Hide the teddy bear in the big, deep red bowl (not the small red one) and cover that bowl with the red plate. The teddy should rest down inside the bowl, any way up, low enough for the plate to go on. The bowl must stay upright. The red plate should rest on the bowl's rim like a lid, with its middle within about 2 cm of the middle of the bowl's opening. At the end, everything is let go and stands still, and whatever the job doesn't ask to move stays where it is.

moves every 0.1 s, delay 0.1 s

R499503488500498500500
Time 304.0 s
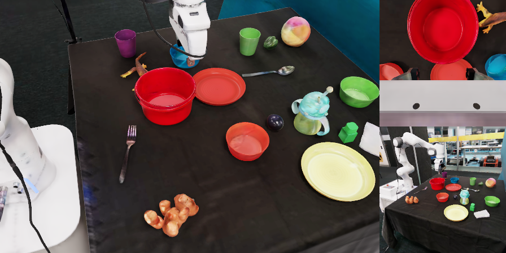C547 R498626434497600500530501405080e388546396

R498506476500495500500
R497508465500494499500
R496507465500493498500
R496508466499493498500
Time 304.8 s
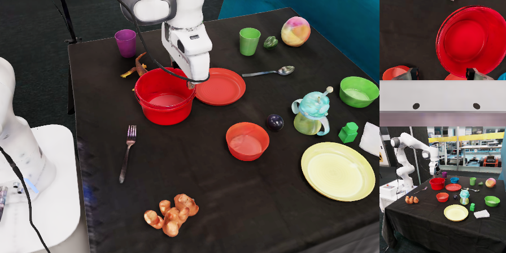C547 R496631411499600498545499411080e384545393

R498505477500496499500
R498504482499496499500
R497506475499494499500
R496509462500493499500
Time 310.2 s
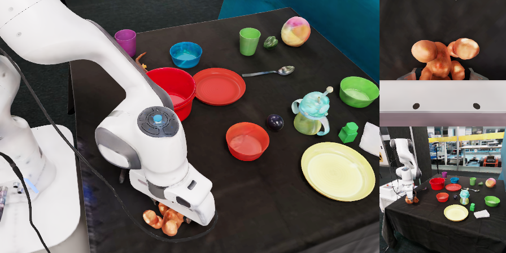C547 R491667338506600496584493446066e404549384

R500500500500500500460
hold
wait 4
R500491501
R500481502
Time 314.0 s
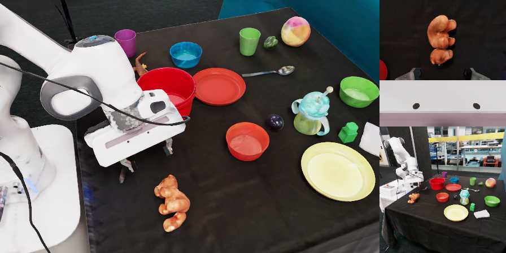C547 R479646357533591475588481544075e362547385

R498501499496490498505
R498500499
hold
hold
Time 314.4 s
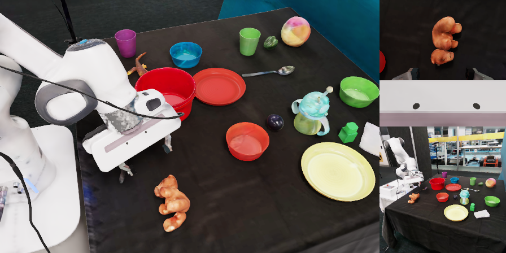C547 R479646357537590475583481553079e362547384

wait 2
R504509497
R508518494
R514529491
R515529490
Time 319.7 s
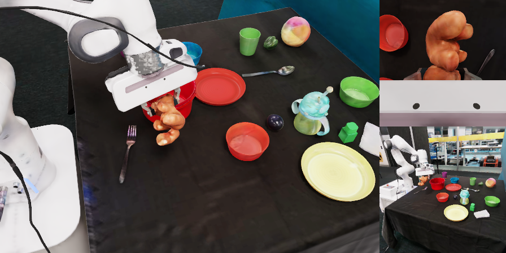C547 R485634390523595481588487545050e362547384

R498500528503502503490
R497500539503502504490
R499500526502502503490
R500500523502502503490
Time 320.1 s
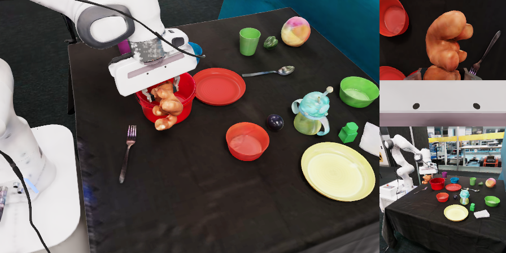C547 R484634403519597485590489543050e365547384

R498500528503503504490
R497499539504503504490
R499499526502502503490
R500501522502502503490
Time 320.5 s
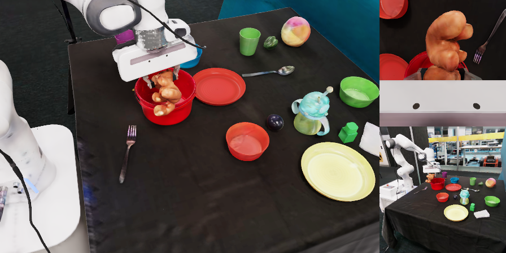C547 R483634414514598488591491539050e369546386

R498502528503502504490
R498502539504502504490
R499501526502502503490
R500510518502502504490
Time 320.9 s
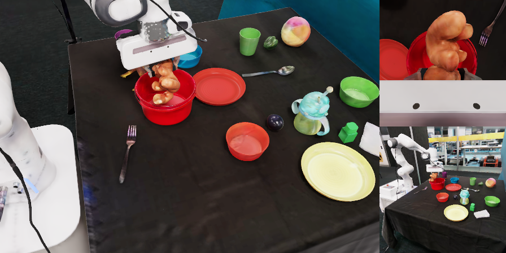C547 R483635426509599493593494537050e374545388

R498520520504503505490
R499527528505503506490
R501516518503502503490
R501518506501502501490
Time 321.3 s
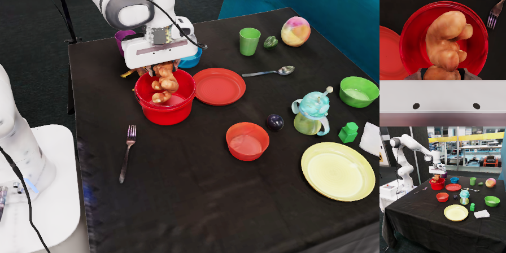C547 R482644436501600498594500533050e381545392

R500522499501502500490
R499529500
R502523501501500501490
R501514501
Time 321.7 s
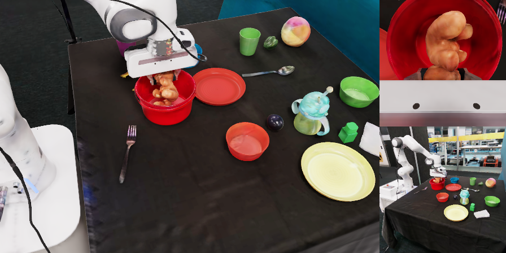C547 R482652436500600498595500532050e386546394

R501512501
R501511500
R500509500
R500507500
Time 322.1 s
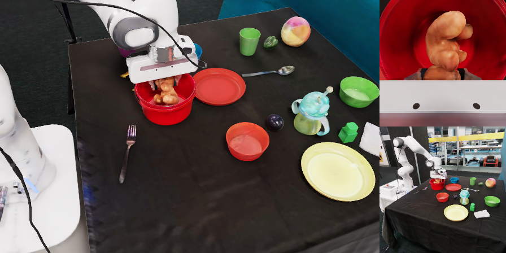C547 R482658436500600499595501532050e389546396

R500507500
R501508500
R501508500
R501504500
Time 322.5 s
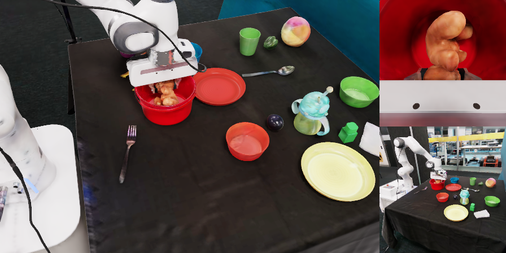C547 R482660436500600499595501532050e391546397

R500501500501501500527
R500500500501501500527
R500500499500500500521
hold
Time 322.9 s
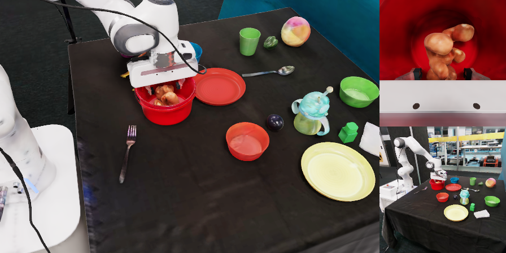C547 R482661436499600500595501531075e391546397

hold
hold
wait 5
R500487500
R500475501
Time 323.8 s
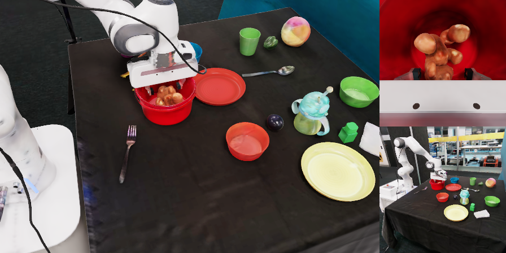C547 R482660436500600499595500532075e390546396

R509460503500502502495
R519456506499503505495
R531474509498503506489
R535494511499502506491
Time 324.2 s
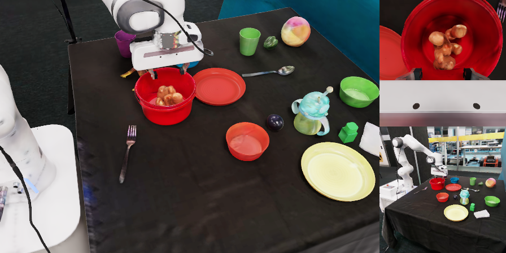C547 R488643438496600498596504528067e390546396

R536507512499502504500
R535504511500502504492
R534500510500502504493
R534505510500502504500
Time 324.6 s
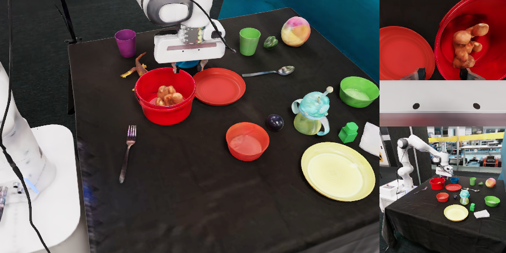C547 R503645442491600498596510525056e403550403

R522506507
R521503508500501503492
R525501508500502503492
R537505511499502504500
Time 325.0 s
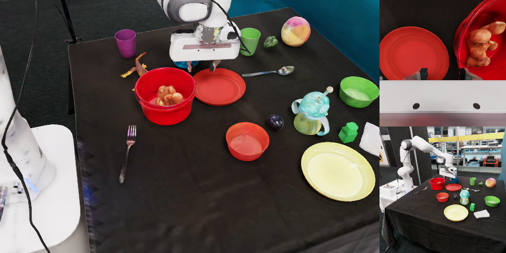C547 R513647445488599497597512523048e413555407

R524507507500501503500
R521503508500501503493
R525500508500501503493
R536505511500502504500
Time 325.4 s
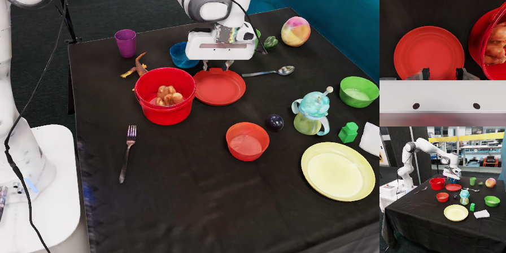C547 R523648448485599496597516521042e423562412

R524508508500501503500
R521504508500501503493
R525501509500501503493
R537506511500502503500
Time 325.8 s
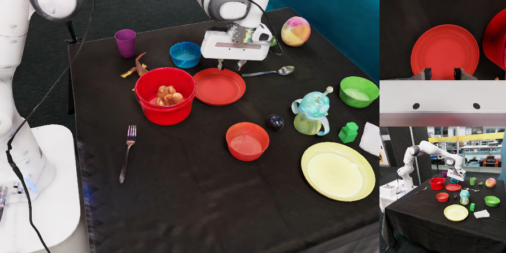C547 R534650451481598495596519518036e433571415

R524509507501501503500
R516508506501501503491
R514507506500502503491
R519514507500502503500
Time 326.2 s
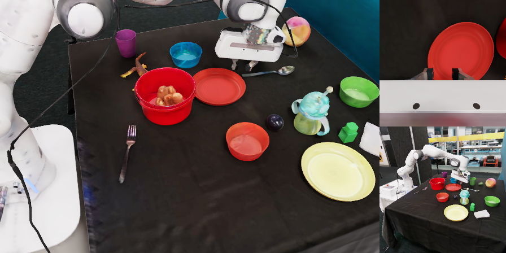C547 R543654454478597495596522516027e443584418

R517515506501501503500
R512507505501501503500
R506500502
R502505501
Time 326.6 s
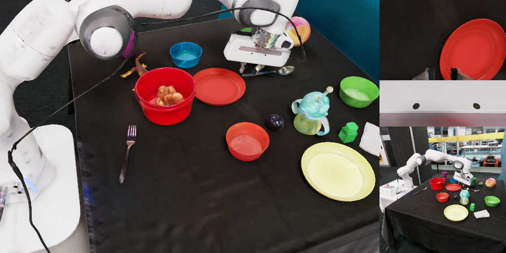C547 R548658455475597495596526514027e449594419

R500509501501501501500
R499509501
R500509501501501501500
R500508500
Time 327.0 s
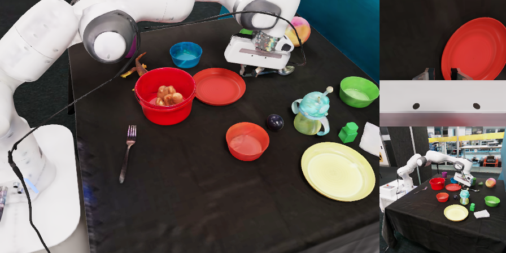C547 R548661455474596495596526513027e450597419

R500509500501501502500
R500506501
R500503501
hold
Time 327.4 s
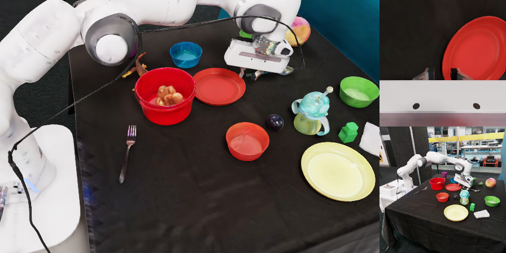C547 R548664455473596495595528513027e450598419

hold
hold
hold
hold
hold
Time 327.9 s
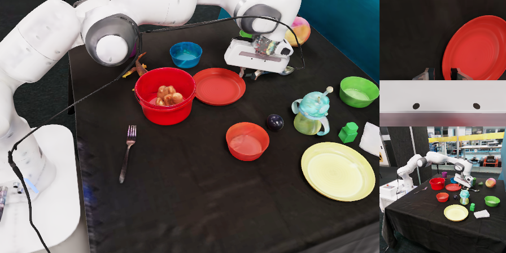C547 R548663455472596496595528512027e450598419

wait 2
R498507500
R496513499
R496515500
R497508500
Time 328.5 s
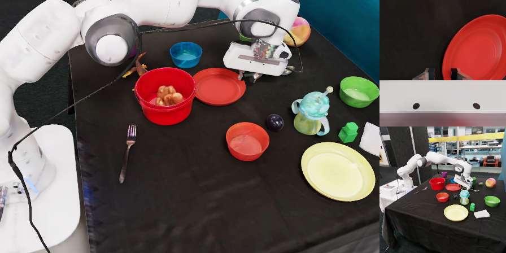C547 R547668455472596496595528513027e450598419

R498504500
R498505500
R497508500
R497507500
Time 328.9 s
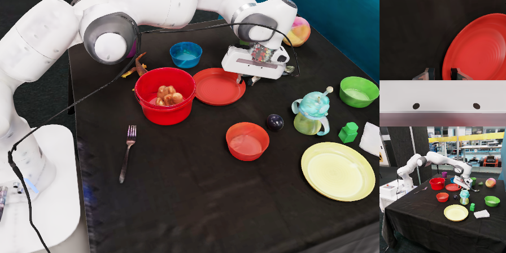C547 R546670455472596496595528513027e450597419

R497506500
R498504499
R499502500500500499473
R500501500500500499473
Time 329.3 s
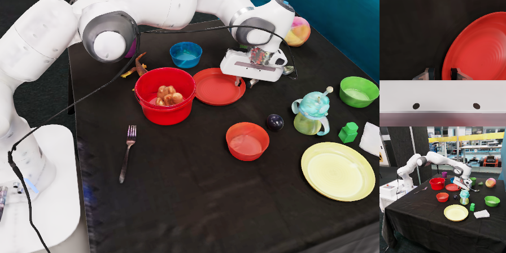C547 R545672455472596496595528513013e449596419

R500500500499500500487
hold
hold
hold
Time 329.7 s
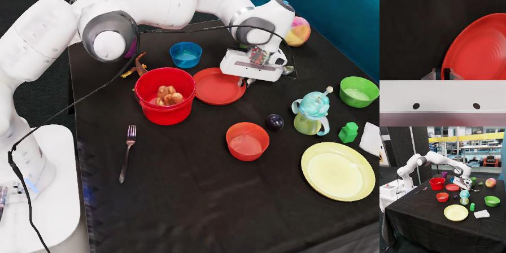C547 R545672455472596496595528513005e449596419

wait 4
R502491501500500502496
R503481502500500504496
R505470503500500507496
R502472502500500507497
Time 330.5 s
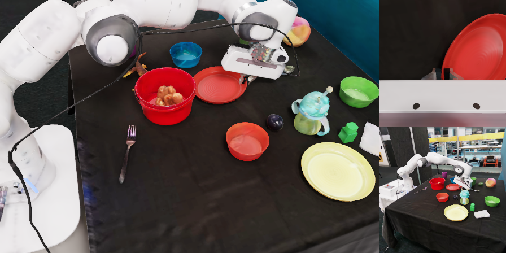C547 R546666456468595495594532512002e451602420

R499466500501500505500
R498476500
R498484500e503513498
R498499500e502509499
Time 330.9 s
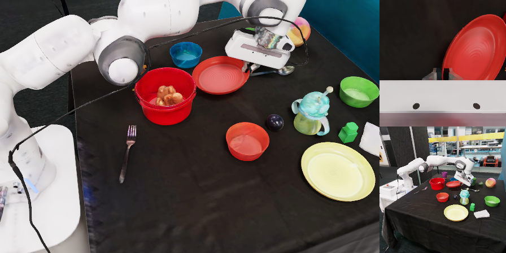C547 R546657456465593495593536512002e454613419

R499501502e502508499
R498495501
R499493497
R498496497
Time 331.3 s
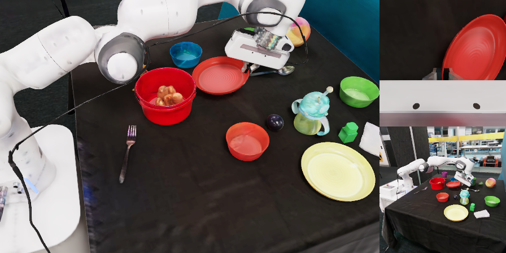C547 R546659456465593495593535512002e455615420

R498496500
R498497501
R499498499
hold
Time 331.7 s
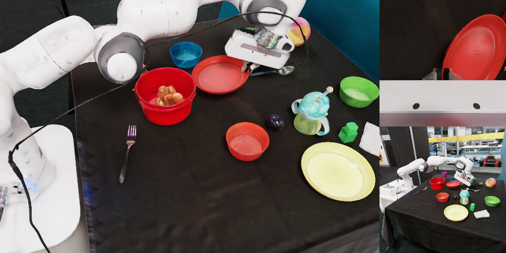C547 R546658456464593495592536512002e455615420

hold
hold
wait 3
R500485500500500498499
R500475500500500496499
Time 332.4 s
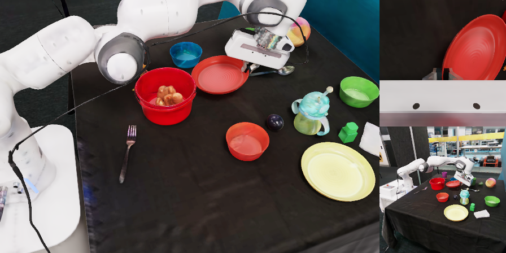C547 R546657456464593496593536513002e455615419

R498476499500500496499e484448507
R495469497e481440507
R493457497501499498499e476426509
R480448495500498499499e459391519
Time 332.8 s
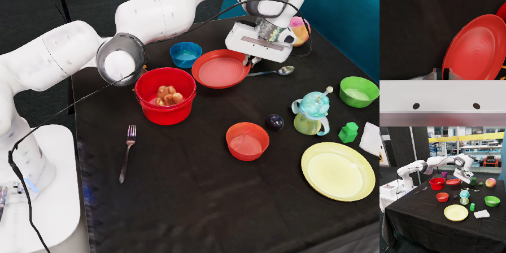C547 R546650454466594497593534511002e457616413

R467446491500498501499e446375522
R456462484499497505499e436369526
R461484487498496506499e434378539
R456497486497496505499e421369552
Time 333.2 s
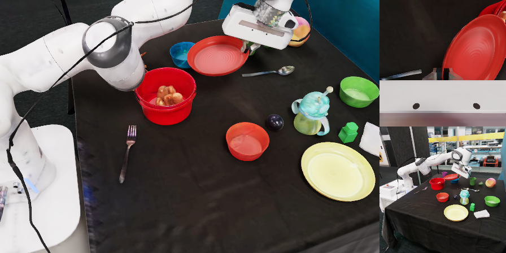C547 R540635450464593498593536511002e457608405

R451502482498497504499e410363559
R446507476499498503499e402361560
R452511476e402369561
R447513474501500497499e395368559
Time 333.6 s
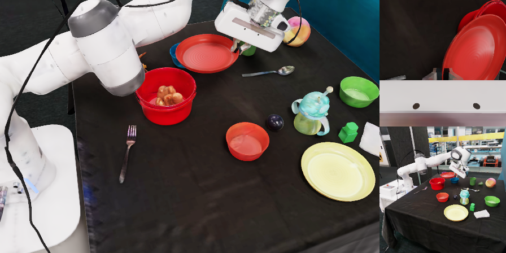C547 R533634447455589494588546512002e455600401

R436514469501500496499e387361556
R436514469501500497499e387361556
R436514468502500497499e387361556
R436514468502500497499e387361556
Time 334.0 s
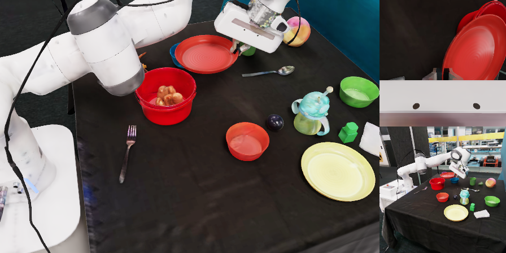C547 R534635447455589493588546511002e455600401

R436513468502500497499e387361556
R436513468502500497499e387361556
R436513468502500497499e387361556
R436513468502500497499e387361556
R436513468502500497499e387361556
R436513468502500497499e387361556
R436513468502500497499e387361556
R436513468502500497499e387361556
R436513468502500497499e387361556
R436513468502500497499e387361556
R500500500500500500499
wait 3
R501500500e500500501
R503498501e500501506
R506497502501500498499e499501512
R508495503e498502518
R510494502501500497499e497503523
R510493501501500497499e495504530
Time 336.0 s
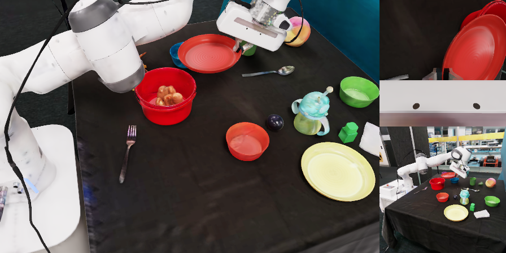C547 R537633448458590494590543512002e455601407

R508493503501500497499e493504533
R506494499501500498499e491505536
R502495497501500498499e487505542
R498495496e482504548
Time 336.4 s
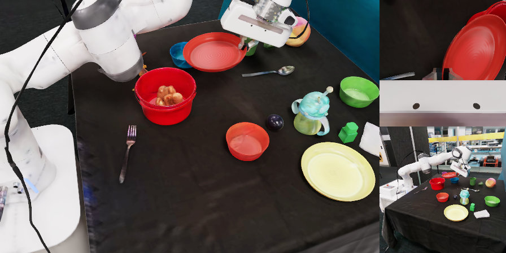C547 R539631448461592495591539512002e454603413

R493497493e475507563
R489498489e463508589
R482496489501500497499e447503618
R473493487501500496499e432494643
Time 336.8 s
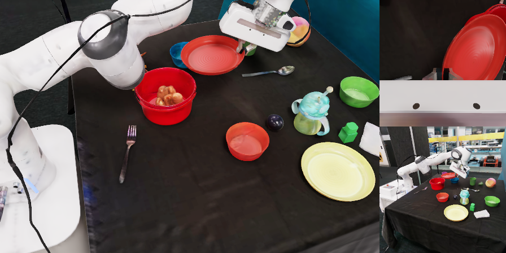C547 R537634446458590494590543512002e457608406

R464493481501501497499e418485660
R453497476502501498499e405481673
R438501469501501500499e394483684
R424504463501501501499e383485694
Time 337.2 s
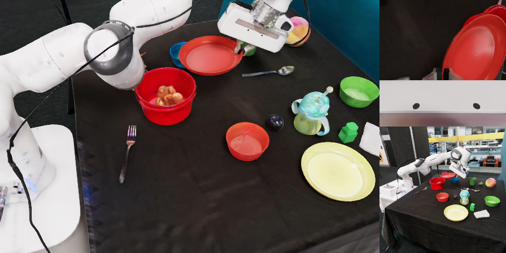C547 R536634446457590493589543512002e458611405

R410507458500501503499e373486702
R397510452500500504499e365488708
R408510455e364485707
R406510456503501495499e356481711
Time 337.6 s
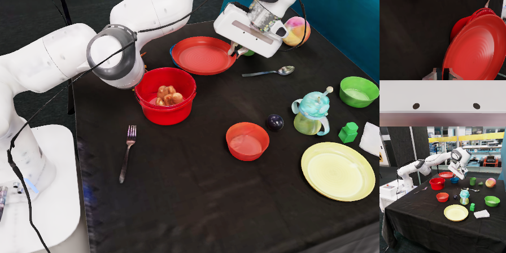C547 R532634444451587491586550511002e458613405

R402509456503501497499e356481712
R403510455503501497499e356481712
R403511455503501497499e356481712
R403511455503501497499e356481712
R403511456503501497499e356481713
R403511456503501497499e356481713
R403510455503501497499e356481713
R403510455503501497499e356481713
R403510456503501497499e356481713
R403510456503501497499e356481713
R403510456503501497499e356480713
R403510456503501497499e356480713
R403510456503501497499e356480713
R403510456503501497499e356480713
R403510456503501497499e356480713
R403510456503501497499e356480713
R403510456503501497499e356480713
R403510456503501497499e356480713
R403510456503501497499e356480713
R403510456503501497499e356480713
R403510456503501497499e356480713
R403510456503501497499e356480713
R403510456503501497499e356480713
R403510456503501497499e356480713
R403510456503501497499e356480713
R403510456503501497499e356480713
R403510456503501497499e356480713
R403510456503501497499e356480713
R403510456503501497499e356480713
R403510456503501497499e356480713
R403510456503501497499e356480713
R403510456503501497499e356480713
R403510456503501497499e356480713
R403510456503501497499e356480713
R403510456503501497499e356480713
R403510456503501497499e356480713
R403510456503501497499e356480713
R403510456503501497499e356480713
R394512452503501498499e350481717
R389513450e346482719
R387513449502501499499e345482720
R387513449e345482720
R387513449e345482720
R387513449e345482720
R387513449e345482720
R387513449e345482720
R387513449e345482720
R387513449e345482720
R387513449e345482720
R387513449e345482720
R387513449e345482720
R387513449e345482720
R387513449e345482720
R387513449e345482720
R387513449e345482720
R510497506502500497499
R519494513503501495499
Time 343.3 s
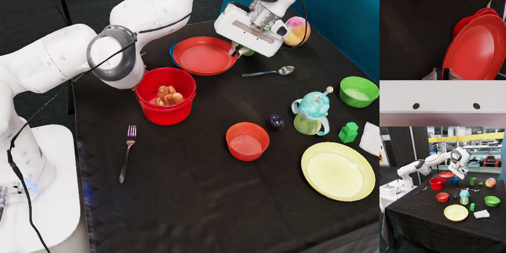C547 R533634444451587492586549512002e457612407

R514494511502501497499
R503498506
R503503499500500499499
R504502495
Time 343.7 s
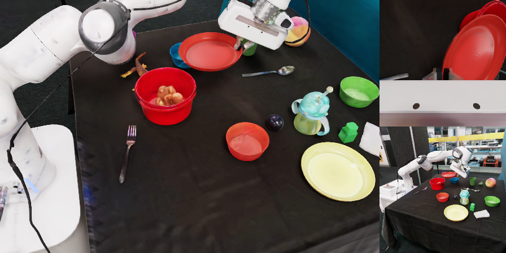C547 R537633448456590494589544512002e453604417

hold
R499499503
hold
hold
